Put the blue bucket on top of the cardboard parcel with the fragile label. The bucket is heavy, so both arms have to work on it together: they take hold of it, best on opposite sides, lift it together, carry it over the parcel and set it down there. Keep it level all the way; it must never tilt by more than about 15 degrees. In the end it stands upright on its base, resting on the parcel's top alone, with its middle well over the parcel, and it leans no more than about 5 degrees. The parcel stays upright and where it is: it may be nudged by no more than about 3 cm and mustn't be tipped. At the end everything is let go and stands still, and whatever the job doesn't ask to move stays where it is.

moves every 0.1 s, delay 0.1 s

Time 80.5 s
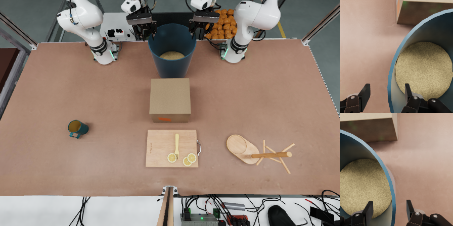C571 R466663422510598482401510501056e364584504 L539662422491598483400491502057e639590508

R500533501 L497535502
R501525502 L499526502
R503521502 L499522502
R504519503 L500518501500497501500
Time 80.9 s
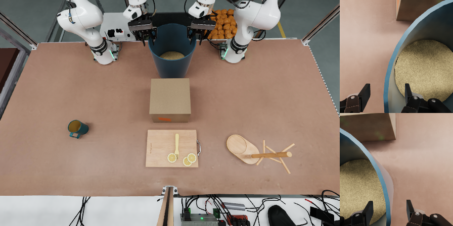C571 R465671421510598480401510501056e365585505 L538671422491598483400491502057e637588507

R505519504503498500500 L500517501500497501500
R505519504503498500500 L500517501500497501500
R505518505503498500500 L500516501
R505517505504499500500 L501515501
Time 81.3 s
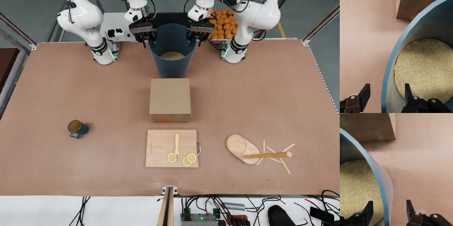C571 R465675421510597479401510501056e366585505 L537675422491598483400491502057e636587506

R505517505504499500500 L501515500
R505515505504499500500 L501513500
R505512505504499500460 L502510500499498501460
R505510506504498500460 L502508500499498501460
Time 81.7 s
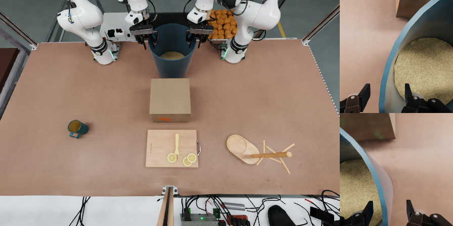C571 R466677421510597479401510501055e367585504 L537678422491598483400491502055e635587505

R505508506503498500460 L502506500499498501460
R504507506503498500461 L502505500500498501463
R504507506503498500476 L502505500500498501478
R502507506504499501485 L502505500500498501488e501504505
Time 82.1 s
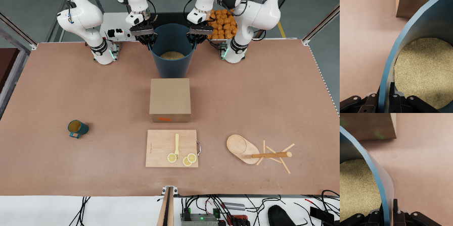C571 R467678421510597480401511501013e367584504 L537678422491598483400491502012e635586505

R500506505503499501489 L503505500500498501490e501504505
R500506505503499501489 L503505500500498501490
R500506505503499501489 L503505500500498501490
R500506505503499501490 L503505500
R500506505503499501490 L503505500
R500506505503499501490 L503505500
R500506505503499501490 L503505500
R500506505503499501490 L503505500
R500506505503499501490 L503505500
R500506505503499501490 L503505500
R500506505503499501490 L503505500
R500506505503499501490 L503505500
R500506505503499501490 L503505500
R500506505503499501490 L503505500
R500506505503499501490 L503505500
R500502505503499501490 L503501500
R499498505503499501490 L504496500
R498493505503499501490 L506491500
R497488505503499501490 L507486500
R497483505503499501490 L507481500
R499478505503499502490 L505476500
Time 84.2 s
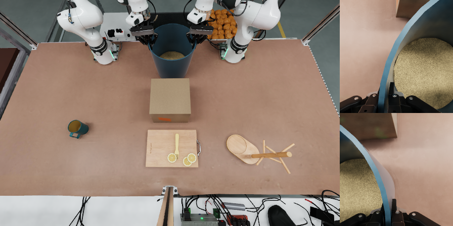C571 R467678421511597481401511501011e367583503 L537678422491598483400491501011e635586505

R500473505 L504471500
R502468504 L502466500
R503464501 L500462498
R504460498 L497458496497499502490
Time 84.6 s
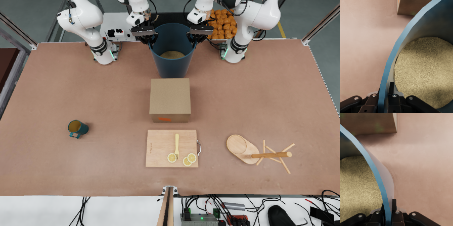C571 R467678423510598485400510501011e367582501 L537678424492599485400492501011e635586505

R505457495497499500490 L495456493496499502490
R506455494496500499490 L493455492495499503490
R508455492496500499490 L491454491495499503490
R509455491495500499490 L491454490494499503490
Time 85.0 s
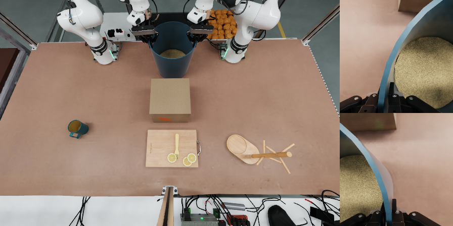C571 R467677424508599487400509501011e367582501 L537677425492599488400492500011e635586505

R510454491495500499490 L492453490494499503490
R510454491495500498490 L492453489494499502490
R510453491495500498490 L493452489494499502490
R509453490494500498490 L494451489493499502490
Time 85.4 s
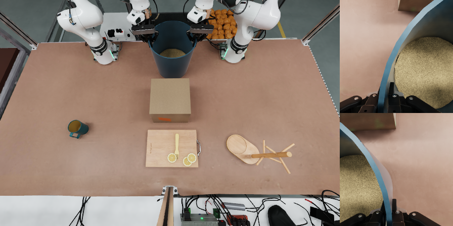C571 R467676425508599487400508500011e367582501 L537676425492599489400492500011e635586505

R509452490494500498490 L495451489493499503490
R508452490494500497490 L495451489492500503490
R508452490494500497490 L496450489492500503490
R508452490494500497490 L497450489492500502490
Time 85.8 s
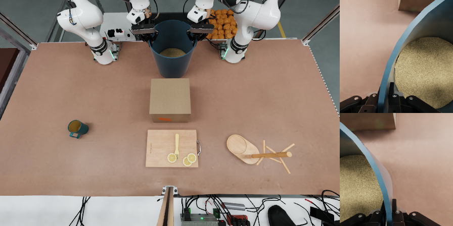C571 R467675425507599488400507500011e367582500 L537675425492599489400492499011e635586504

R507451491494500497490 L497449490492500502490
R507451491494500497490 L497449490492500502490
R506450491494500497490 L497449490492500503490
R506450491494500498490 L497449490492500503490
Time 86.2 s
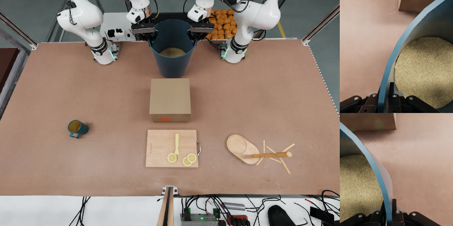C571 R467674424508599488400508500011e367581500 L537674425492599490400492499011e636586504

R505450491493500498490 L496449490492500503490
R505451491493500497490 L497449490491500502490
R505451491493500497490 L497449490491500502490
R504451492493500497490 L497449490491500502490
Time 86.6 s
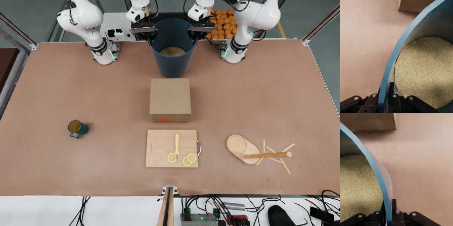C571 R467672424507599488400508500011e367581500 L537672425492599490400492499011e636586505

R504451492493500498490 L497450490491500502490
R504452492493500498490 L496451490491500503490
R503453491493500498490 L497453490491500503490
R503455492493501497490 L497453490491500502490
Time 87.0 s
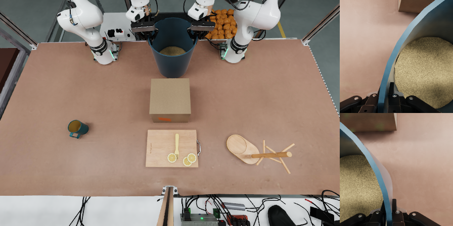C571 R467671424508599489400508500011e367581500 L538671425492599490400492499011e636586505

R503455492493501497490 L497454490491500502490
R503455492493501497490 L497454490491500502490
R503458493494501497490 L497457491492500502490
R504467495494501497490 L498464492493500502490
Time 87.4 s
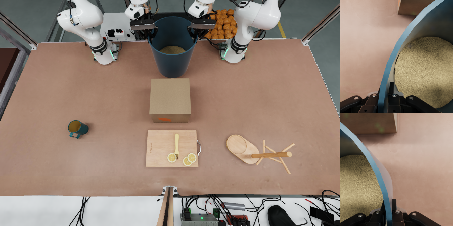C571 R467667423507599487400507500011e366581500 L537668424492599488400492499011e637587505

R504476497495501497490 L498473494494500502490
R504484498496501498490 L498480496495500501490
R504488498497501498490 L498484496496500501490
R504491498 L498487496497500501490
